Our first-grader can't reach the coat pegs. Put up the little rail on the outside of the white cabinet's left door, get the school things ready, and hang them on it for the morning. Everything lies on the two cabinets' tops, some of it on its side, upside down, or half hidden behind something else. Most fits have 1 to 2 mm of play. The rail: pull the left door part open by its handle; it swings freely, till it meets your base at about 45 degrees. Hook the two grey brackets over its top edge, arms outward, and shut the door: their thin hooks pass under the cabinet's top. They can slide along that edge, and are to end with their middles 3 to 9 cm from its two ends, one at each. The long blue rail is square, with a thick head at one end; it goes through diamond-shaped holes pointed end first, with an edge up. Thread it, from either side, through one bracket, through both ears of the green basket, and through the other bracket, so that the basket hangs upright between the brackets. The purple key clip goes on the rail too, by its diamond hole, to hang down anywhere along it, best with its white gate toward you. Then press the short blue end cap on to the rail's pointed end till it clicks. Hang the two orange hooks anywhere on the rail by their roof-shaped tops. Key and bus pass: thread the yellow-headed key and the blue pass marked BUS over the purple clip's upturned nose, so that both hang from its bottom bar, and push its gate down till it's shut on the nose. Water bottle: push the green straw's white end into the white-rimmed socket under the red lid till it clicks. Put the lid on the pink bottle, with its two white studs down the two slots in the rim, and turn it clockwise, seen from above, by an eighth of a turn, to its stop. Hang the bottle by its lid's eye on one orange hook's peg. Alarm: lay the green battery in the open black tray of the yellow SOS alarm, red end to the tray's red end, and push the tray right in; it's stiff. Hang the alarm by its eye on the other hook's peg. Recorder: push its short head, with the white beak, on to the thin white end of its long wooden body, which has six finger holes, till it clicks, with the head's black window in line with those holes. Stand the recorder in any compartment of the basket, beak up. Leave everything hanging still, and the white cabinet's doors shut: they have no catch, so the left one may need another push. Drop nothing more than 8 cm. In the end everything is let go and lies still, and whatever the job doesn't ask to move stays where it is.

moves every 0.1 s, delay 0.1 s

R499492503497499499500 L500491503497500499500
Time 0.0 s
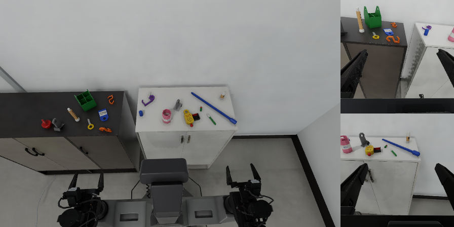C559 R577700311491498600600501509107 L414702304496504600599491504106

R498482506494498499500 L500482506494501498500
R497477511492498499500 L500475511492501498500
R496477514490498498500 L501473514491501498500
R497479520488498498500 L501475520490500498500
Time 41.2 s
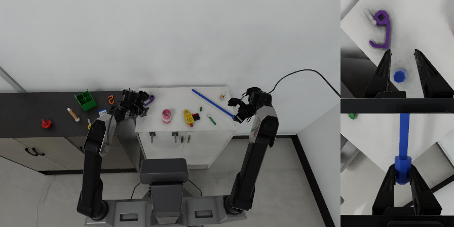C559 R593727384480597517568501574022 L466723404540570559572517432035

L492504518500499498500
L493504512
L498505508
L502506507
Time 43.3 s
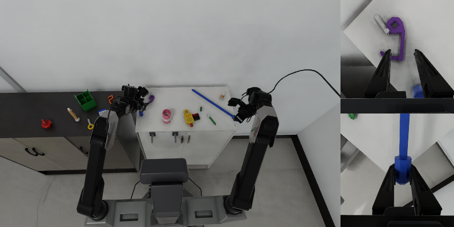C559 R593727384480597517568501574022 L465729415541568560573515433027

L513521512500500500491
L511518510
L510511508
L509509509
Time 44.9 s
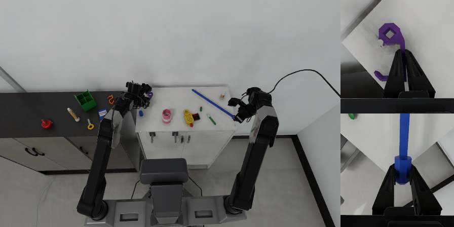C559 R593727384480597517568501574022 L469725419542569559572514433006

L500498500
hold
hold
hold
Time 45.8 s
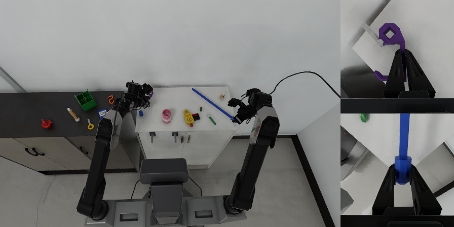C559 R588724379474595515572509569022 L470722418539565565565531431006

R473481479498505508490 L507483492515508510495
R474481479497505508490 L506485492515507510495
R473481478497505509490 L507485492516507510495
R473482478497505509490 L507483492516506510495
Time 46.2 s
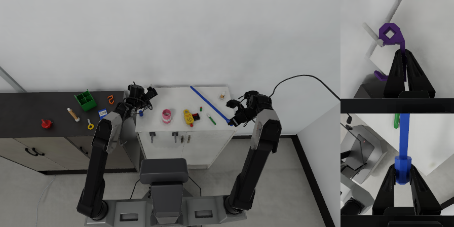C559 R577717370462592512576523560022 L473715415536555575549558435006

R473483478497504508490 L507483492516506510495
R473482478497504508490 L508483491516506511495
R473482478497503508490 L507483491517505511495
R474482478497503508490 L508483491517504510495
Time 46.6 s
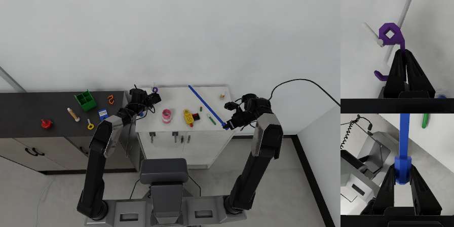C559 R568712361453588510577535553022 L476708413534542584533578447006

R473483478497503508490 L507483492516503510495
R473483477497503508490 L508483491516503510495
R473483477497502508490 L508482491517503510495
R474483477497501508490 L508482491518502510495
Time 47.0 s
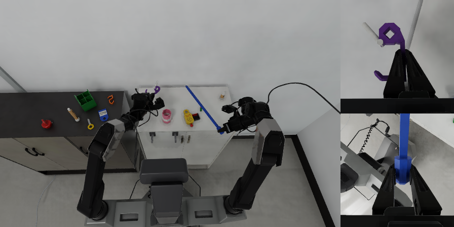C559 R560707354445583507575546547022 L478703410532530590520591463006

R474483478497500508490 L507482491517501510495
R474483478497500508490 L508482491517501510495
R473483477496500507490 L508482491518499509495
R473483477496499507490 L508483491518498509495
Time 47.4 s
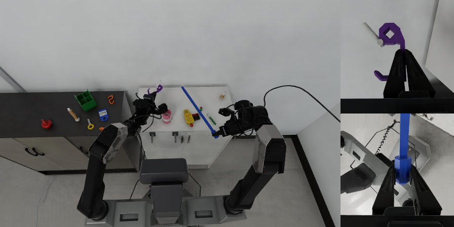C559 R549700344436577503570557542022 L481694407528508596503599490006

R473483476496498508490 L512486485514499507495
R475484477496498508490 L513490481511499506495
R484490485498498505490 L510494486507499503495
R486491487498497504490 L505498494
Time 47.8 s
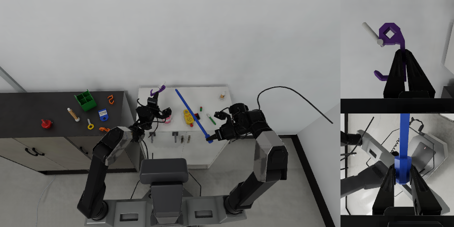C559 R542695337429571498565565540022 L486690402526498597496600503006

R485492487497498504490
R485491487497498504490
R488493489498498503490
R489494495499498502490
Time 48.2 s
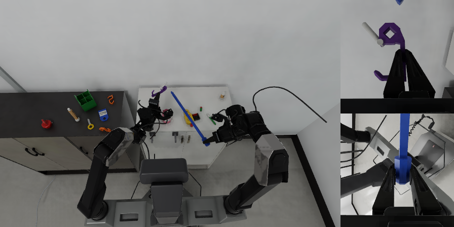C559 R538693333427568494562569537022 L486690402526497597496600504006

R490495498499498502490
R490496501
R491497502499499502490
R491497502499498502490
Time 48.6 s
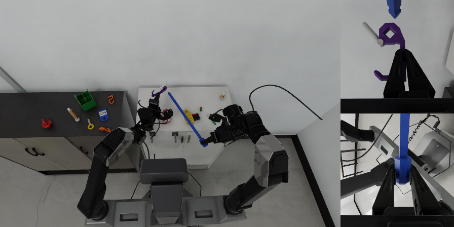C559 R535691332426566492560571537022 L486690402526497597496600504006

R491497502
R493498501499499501490
R495499500
R497499501
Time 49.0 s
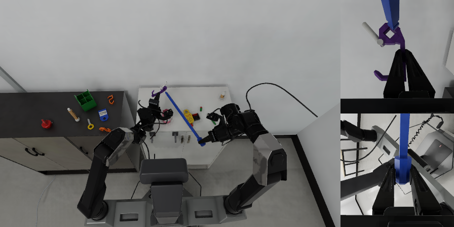C559 R533690333425566491559572537022 L486690402526497597496600504006

R498499501
hold
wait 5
L501504497499501499495
L502507494
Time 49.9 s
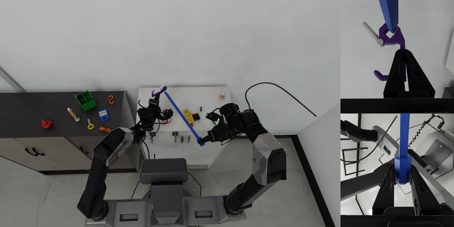C559 R533690333425565490558572537022 L486690401526497597496600504006

L503506493500501499495
L504502492
L505500491
L506500490
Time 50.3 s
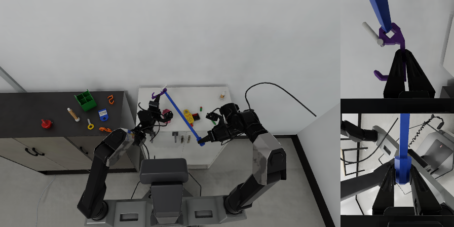C559 R533690333425565490558572537022 L487693399526498597496600503006

L506498490
L507497489
L508498487
L509499484
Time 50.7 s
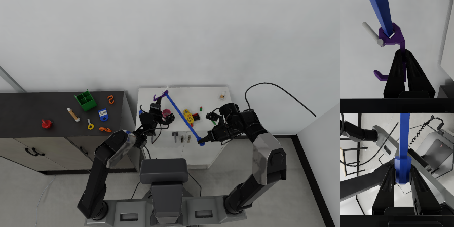C559 R533690333425565490558572537022 L489693395526497597497600504006

L511499483
L510499484
L508499486
L505499491
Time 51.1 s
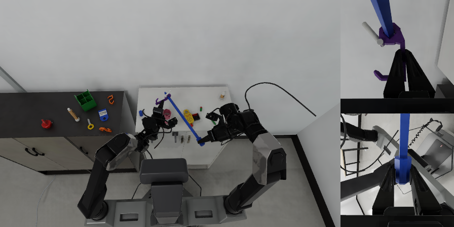C559 R532690333425565490558572537022 L492693390526497597497600503006

L505499493
L505499493
L505499491
L505499491
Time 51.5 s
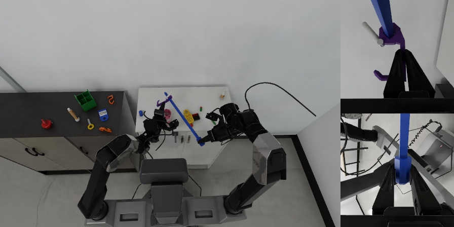C559 R532690333425565490558572537022 L493693388526497597497600503006

L505499492
L505499493
L504499495
L502499497
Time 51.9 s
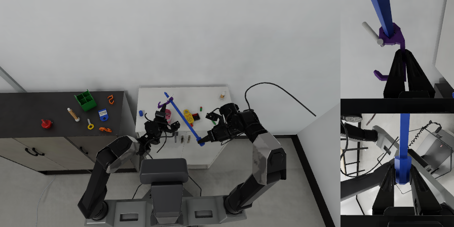C559 R532690333425565490558572537022 L494693386526497597498600503006

L501499498
L501499499
L502499499
L502499499
L501499499
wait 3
L500499500500500500516
R500500499 L500499500500500500516
L496500486500500500512
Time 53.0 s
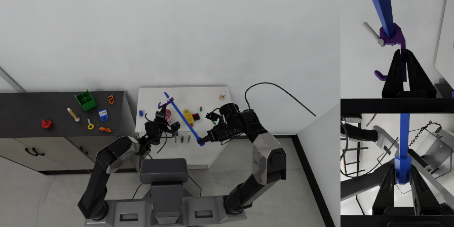C559 R532690333425565490558573537022 L494693385526497597497600503020

L492501473
L489501465
L487501466499500499500
L477506483496497495509
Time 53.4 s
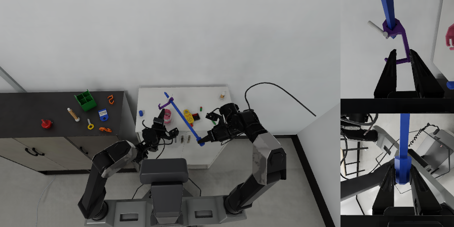C559 R532690333425565490558572537022 L491693374526497597497600503020

L469509499493495491509
L463510510492493490514
L462509513493492490510
L463510513493491490514
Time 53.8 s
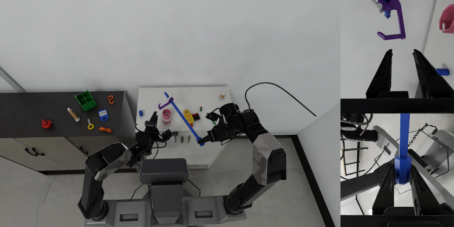C559 R532690333425565490558572537022 L480695375519502598513599495037

L464512513493491490510
L464511513493491489513
L463511513494490489508
L463510513495490488513
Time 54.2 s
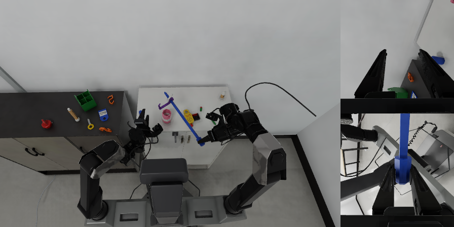C559 R532690333425565490558572537022 L465700379507509599532594489055

L463510513495490488510
L463510513495490488514
L463510513496489488510
L463511513496489488514
